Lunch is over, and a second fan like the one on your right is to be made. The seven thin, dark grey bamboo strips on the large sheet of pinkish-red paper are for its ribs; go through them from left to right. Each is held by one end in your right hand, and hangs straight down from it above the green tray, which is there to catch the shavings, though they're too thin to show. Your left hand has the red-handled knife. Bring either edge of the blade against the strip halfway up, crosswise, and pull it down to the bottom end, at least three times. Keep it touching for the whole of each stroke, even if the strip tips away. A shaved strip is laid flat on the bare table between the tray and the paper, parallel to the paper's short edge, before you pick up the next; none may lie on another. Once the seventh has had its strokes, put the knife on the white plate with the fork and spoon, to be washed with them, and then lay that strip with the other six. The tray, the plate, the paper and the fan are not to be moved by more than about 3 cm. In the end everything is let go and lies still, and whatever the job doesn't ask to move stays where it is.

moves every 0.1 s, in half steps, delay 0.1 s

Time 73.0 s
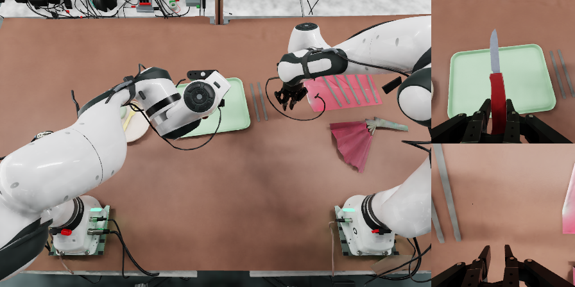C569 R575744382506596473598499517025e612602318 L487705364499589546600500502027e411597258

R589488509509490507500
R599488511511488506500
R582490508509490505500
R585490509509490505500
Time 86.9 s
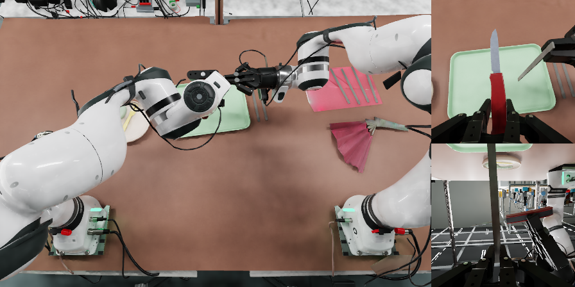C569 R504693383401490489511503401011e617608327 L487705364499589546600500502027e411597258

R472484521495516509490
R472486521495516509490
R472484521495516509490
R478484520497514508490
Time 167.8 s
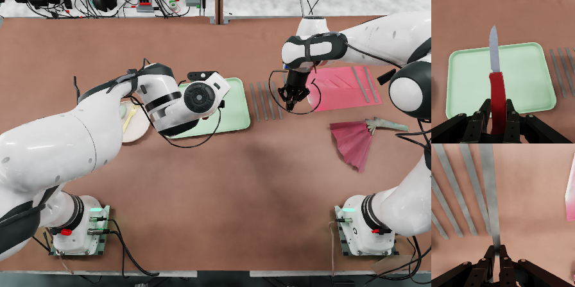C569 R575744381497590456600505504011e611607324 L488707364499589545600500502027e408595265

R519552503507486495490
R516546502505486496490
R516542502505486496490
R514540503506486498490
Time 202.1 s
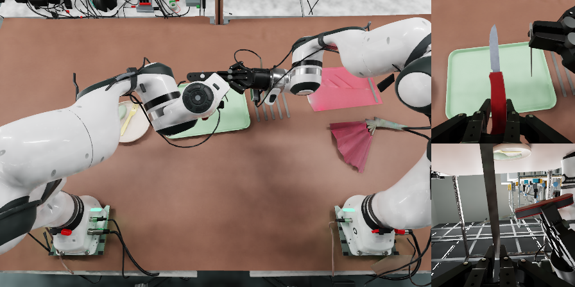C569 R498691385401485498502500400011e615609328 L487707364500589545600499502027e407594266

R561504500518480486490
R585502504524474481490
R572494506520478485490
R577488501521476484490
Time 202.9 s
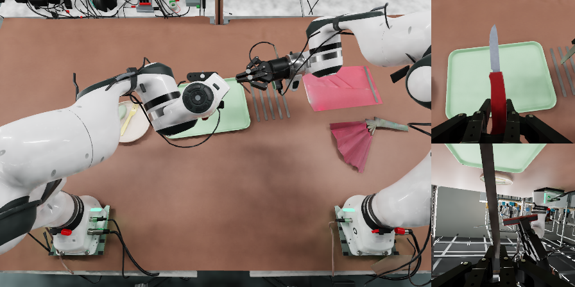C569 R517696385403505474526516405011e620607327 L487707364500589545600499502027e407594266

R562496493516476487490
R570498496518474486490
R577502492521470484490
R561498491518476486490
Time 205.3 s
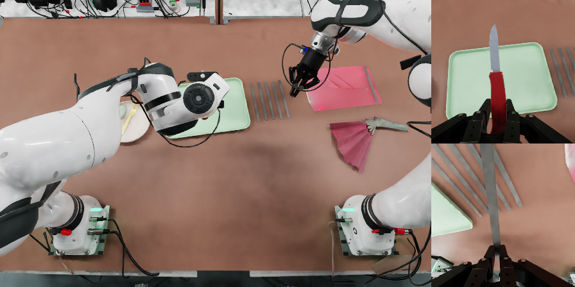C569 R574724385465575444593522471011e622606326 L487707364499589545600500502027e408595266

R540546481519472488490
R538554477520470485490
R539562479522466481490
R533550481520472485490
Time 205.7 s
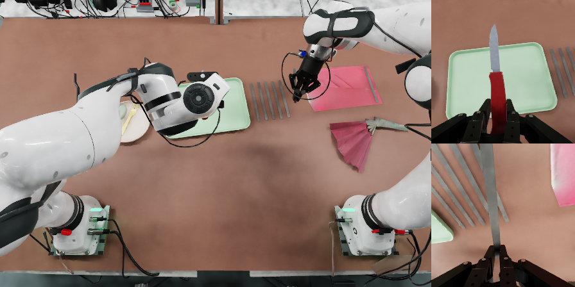C569 R579733385479584449598516486011e620606326 L487707364499589545600500502027e408595266

R528556479520470485490
R528558479519470483490
R529554481517472484490
R522552481512478488490
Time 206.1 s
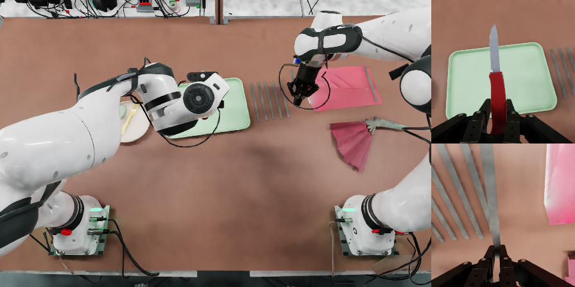C569 R583742385493590457600508500011e617606325 L487707364499589546600500502027e408595266

R519546483508484492490
R519542488506488493490
R519538489504488494490
R518534490502490495490
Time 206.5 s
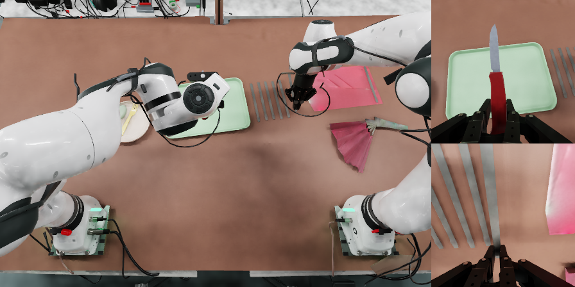C569 R584749384499593462600504507011e615606325 L487707364499589546600500502027e408595266

R515530489500490496490
R514528487500490496490
R515526489500490496490
R515526489502492495490
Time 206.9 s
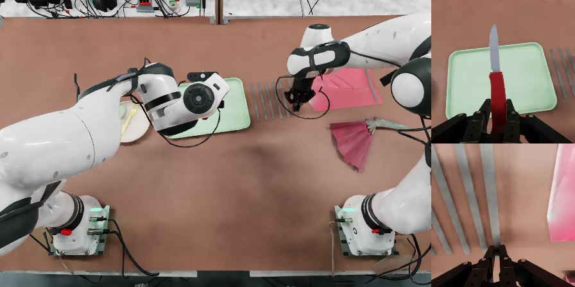C569 R584753384501593464600502510011e614608326 L487707364499589546600500502027e408595266

R515520489500492496490
R514514487500494496490
R514510487498494496490
R512506488498494496490
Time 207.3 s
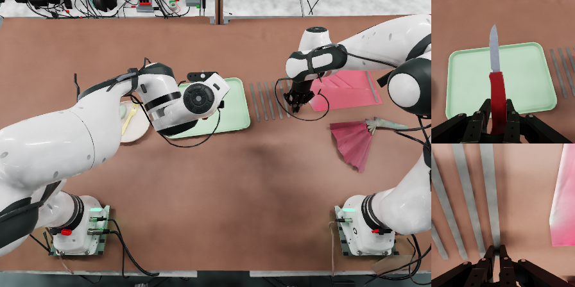C569 R584755384503594465599501511011e613609327 L487707364499589546600500502027e408595266

R512506488
R512506488
R510504489
R508502492
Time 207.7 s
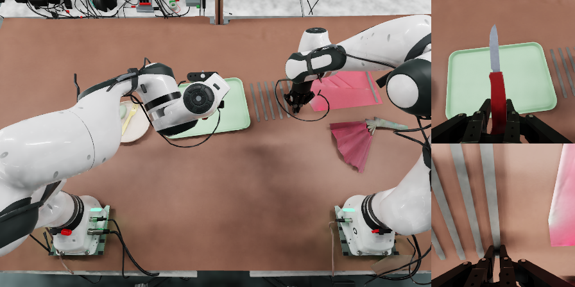C569 R585755384504594465599500512011e612609327 L487707364499589545600500502027e408595266

R505500496
hold
hold
hold
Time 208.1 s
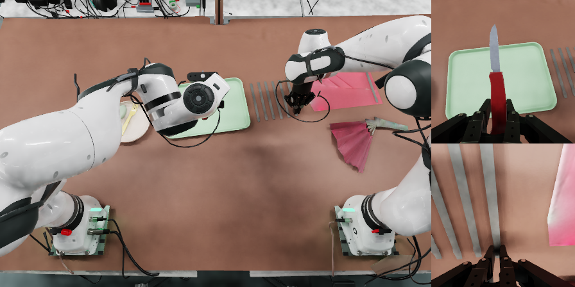C569 R586756383505593465599500514011e612609326 L487707364499589545600500502027e408595266

R499498498500502500514
R499500498500502500513
R499500498500502500513
R499500498500502500505
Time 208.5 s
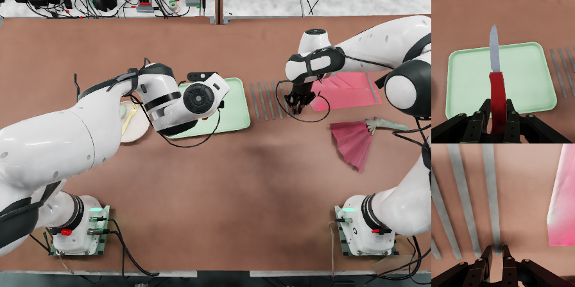C569 R586756383505593465599500514022e612609326 L487707364499589545600500502027e408595266

R500490500
R502480499
R520460502503502501500
R539442505
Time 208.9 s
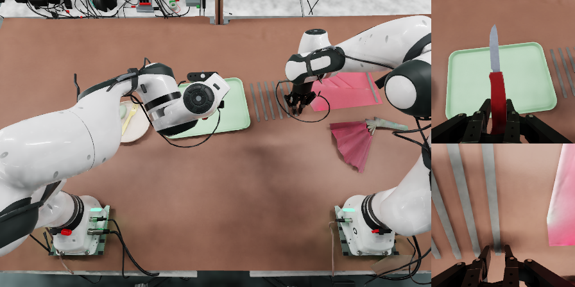C569 R586756383505593465599500514025e612608326 L487707364499589545600500502027e408595266

R563434505507502501500
R585434504510500502500
R592440501510500502500
R598452501511500504500
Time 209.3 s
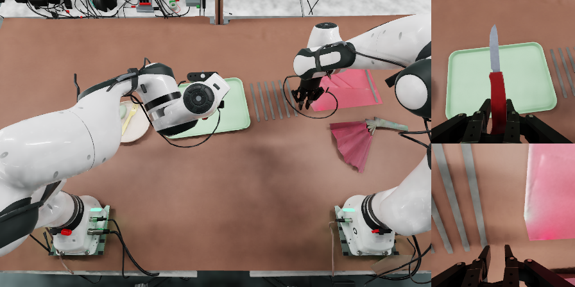C569 R594749386505594467599499513025e615605323 L487707364499589545600500502027e408595266

R597464503512500503500
R598472505514500503500
R569480503512500502500
R569484503512500502500
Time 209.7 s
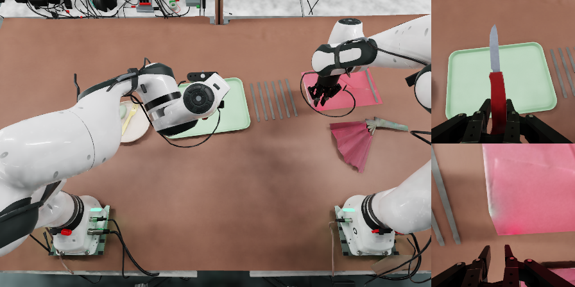C569 R609745387504596471599499512025e621600319 L487707364499589545600500502027e408595266

R572484506512500502500
R585484509514498503500
R568486505512498502500
R572486506512500502500
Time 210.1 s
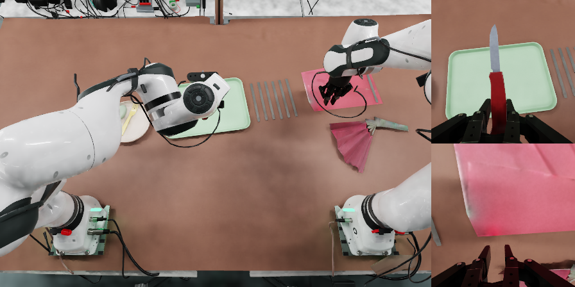C569 R619744388503597476599499511025e624598317 L487707364499589545600500502027e408595266

R577486506512500502500
R587486510514500503500
R569486507512498502500
R572488506512500502500
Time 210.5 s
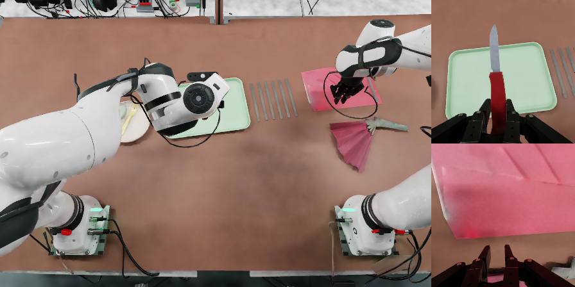C569 R631744390503598480599499510025e628597316 L487707364499589545600500502027e408595266

R575490507512500502500
R585492511514500503500
R569492507512498502500
R571492508512500502500
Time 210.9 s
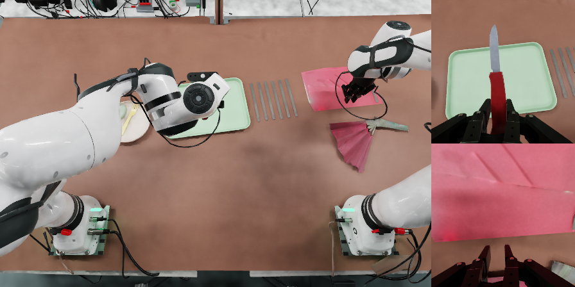C569 R642745391502599484599499510025e631597316 L487707364499589545600500502027e408595266

R574494509512500502500
R584496512512500503500
R565496509510500502500
R568502510511502504500
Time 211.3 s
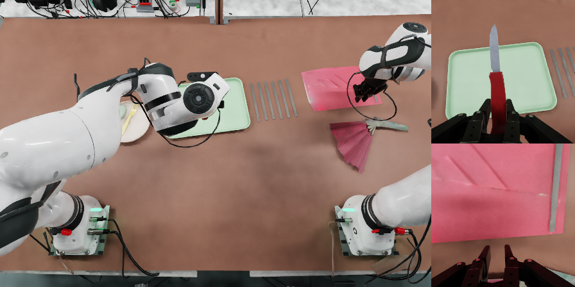C569 R654745392502599488599499510025e634597316 L487707364499589545600500502027e408595266

R569506513512502503500
R574512516513502505500
R561512515511502504500
R557516515511502504500
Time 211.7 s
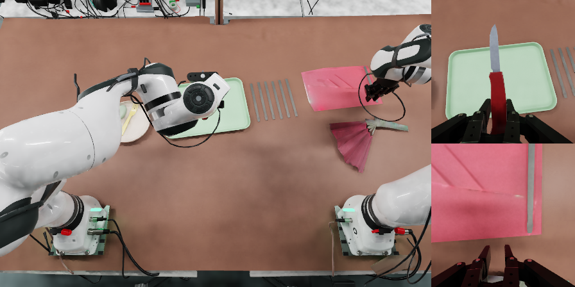C569 R665745393502600492599499511025e637597316 L487707364499589545600500502027e408595266

R547516517511504504500
R541516519509504505500
R537516519508504503500
R533514521508502503500
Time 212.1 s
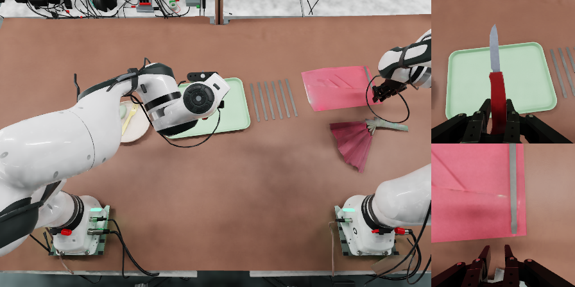C569 R672746393502600495599499510025e640598317 L487707364499589545600500502027e408595266

R526512524508502503500
R519510522506502504500
R517508523506502504500
R517510523506502504500
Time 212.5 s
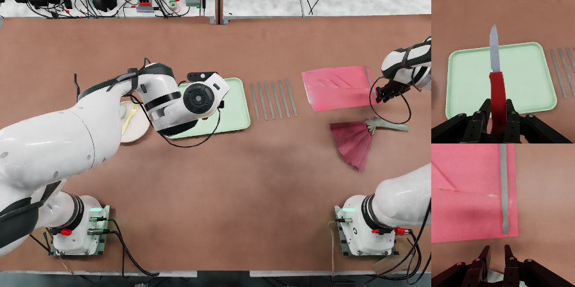C569 R676747393502600497599499510025e641599318 L487707364499589545600500502027e408595266

R519510524506502504500
R519512524506502504500
R515510524506504504500
R508508523506504504500
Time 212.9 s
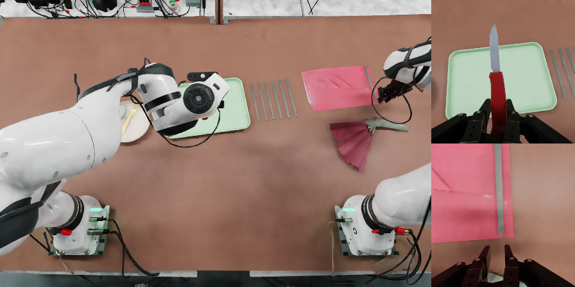C569 R678748393501600498599499510025e642599318 L487707364499589545600500502027e408595266

R503508523503502503500
R499506522
R499506522
R498506520
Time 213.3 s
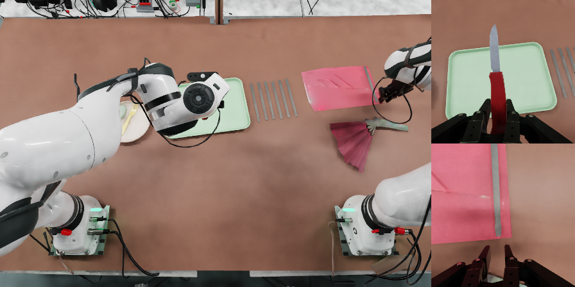C569 R679748394501600498600499510025e642600319 L487707364499589545600500502027e408595266

R499506518
R501506513
R502504506
hold
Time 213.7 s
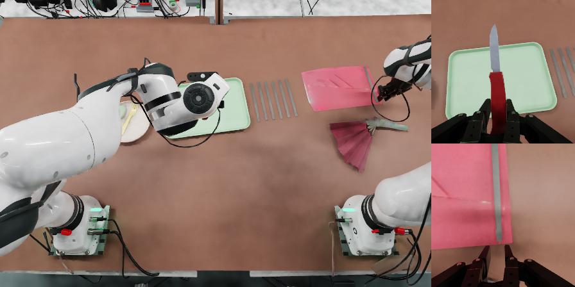C569 R679749396500600499600500509025e643600320 L487707364499589545600500502027e408595266

hold
R499496498
R497496499
R497496499
R497496499
R499496498
R499496498
R499496498
R499496498
R499496498
R499496498
R499496498
R499496498
R499496498
R499496498
R498498496
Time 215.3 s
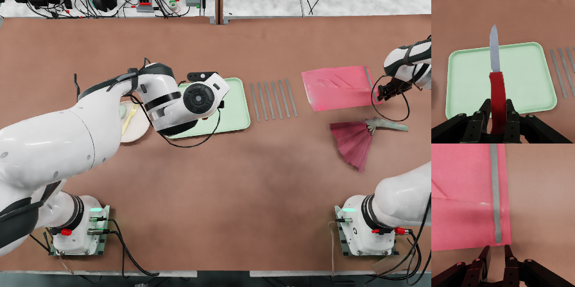C569 R679749396500600499600500509025e643601321 L487707364499589545600500502027e408595266

R498500496
R498500494
R498500494
R498508501
R498516510
R497526519502502499500
R498532525
R499540529
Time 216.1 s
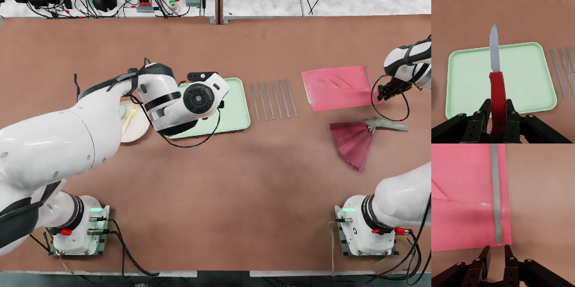C569 R679749397500600500600500509025e643601321 L487707364499589545600500502027e408595266

R501542528498500496500
R505542526
R507542525
R507540525
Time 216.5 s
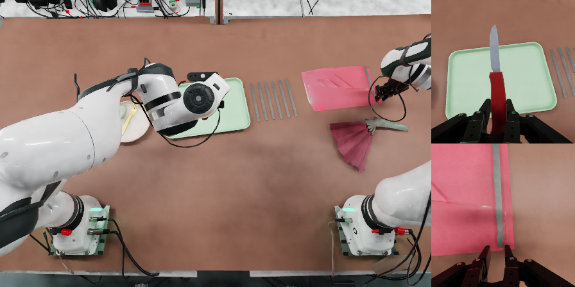C569 R678752398500600500600500509025e643602323 L487707364499589545600500502027e408595266

R506536524
R505534522
R504532520
R504528520
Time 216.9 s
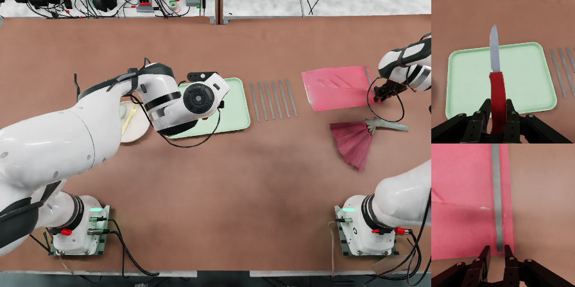C569 R678754398501600499600499510025e643604325 L487707364499589545600500502027e408595266

R504526520
R504522520
R504520520
R504520520
R504520520
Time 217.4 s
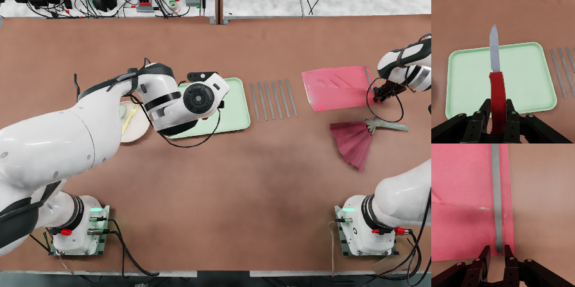C569 R678755398501600499600499510025e643604326 L487707364499589545600500502027e408595266

R504520518
R503516512
R503510507
hold
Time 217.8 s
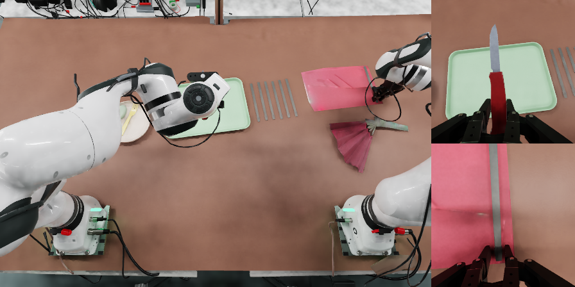C569 R679757401501600499600499510025e643606328 L487707364499589545600500502027e408595266

hold
R500498496
R500498496
R500498496
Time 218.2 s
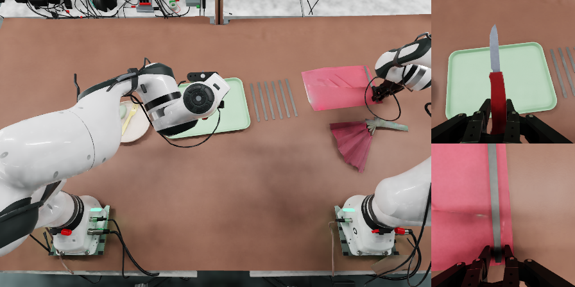C569 R679758401502600500600499509025e643607328 L487707364499589545600500502027e408595266

R500498496
R500498496
R500498496
R500498496
R498498496
R498498496
R498498496
R498498496
R498498496
R498498496
R498498496
R498500496500500500475
R498500496500500500475
R498500496500500500476
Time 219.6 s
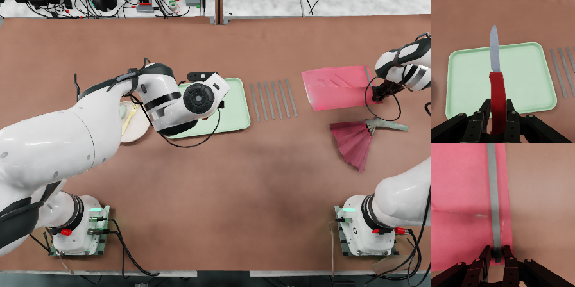C569 R679758401501600500600499509018e643607328 L487707364499589545600500502027e408595266

R500502496500500500488
R500500496500500500488
R500500496500500500488
R498480496
R497460497
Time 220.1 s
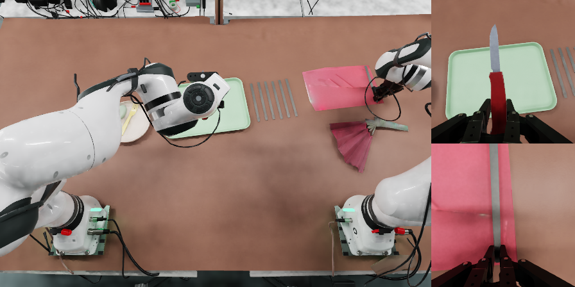C569 R679757401501600499600499509012e643606328 L487707364499589545600500502027e408595266

R479418496491508508490
R463378496483516516490
R439352496475522522490
R425342502472524525490
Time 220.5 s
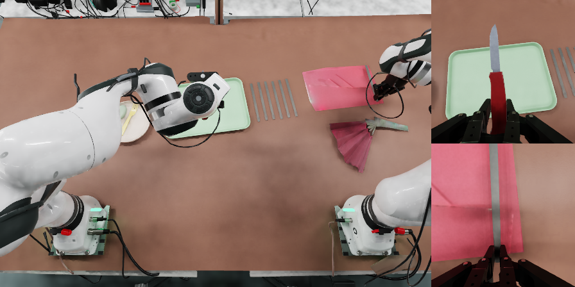C569 R674750399495600494600505503012e643603324 L487707364499589545600500502027e408595266

R407358501469524524490
R392378503469524524490
R391408506473522523490
R393430510476520521490
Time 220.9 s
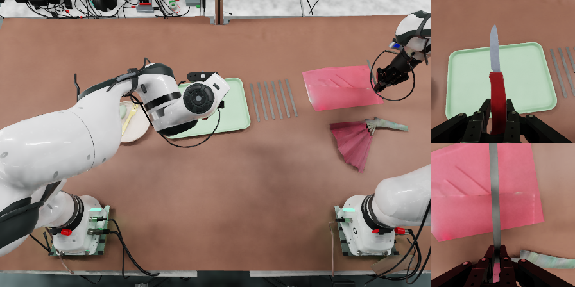C569 R661729396480596480598518489012e641597316 L487707364499589545600500502027e408595266

R402444510478520520490
R429458513485514515490
R429458513485514515490
R423456514483516516490
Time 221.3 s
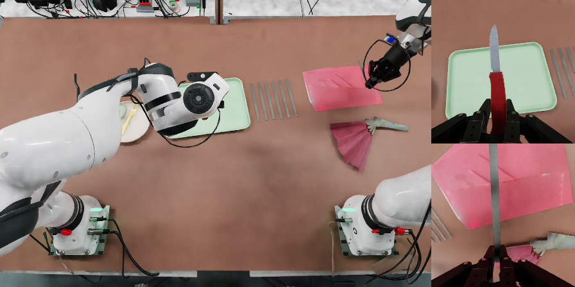C569 R648722395470591472594525478012e640597315 L487707364499589545600500502027e408595266

R410452513482518519490
R425462518487512515490
R422464516487512515490
R417462514483514516490
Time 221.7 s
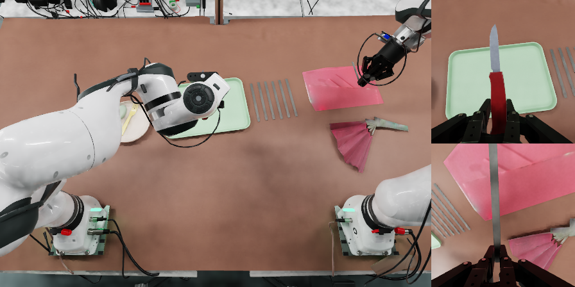C569 R638717394461586468590530469012e639597315 L487707364499589545600500502027e408595266

R405460513480516520490
R425466518485512515490
R423470518484512513490
R418470516483514516490
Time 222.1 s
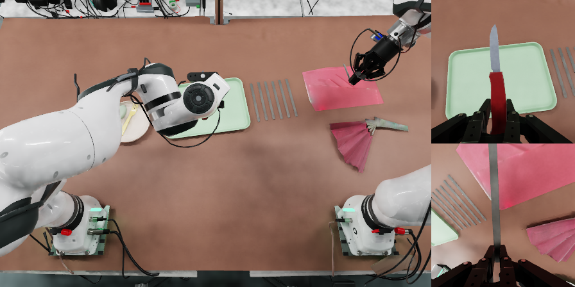C569 R626712392452580464585534460012e638597315 L487707364499589545600500502027e408595266

R404468516479516518490
R423476518484512513490
R420478517484512513490
R414478518483514516490
